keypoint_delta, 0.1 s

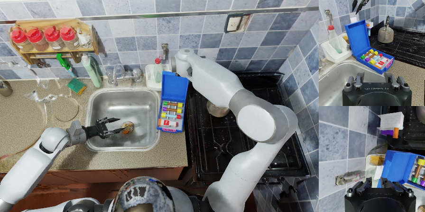R 67 869 629, -6 85 52, 9 53 -84, 21. L -205 947 361, 75 50 43, 49 0 -87, 52. Camera 1143, -2 90 43, 100 2 0

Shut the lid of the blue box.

R501502514502512481498490517 L500500500500500500500500500
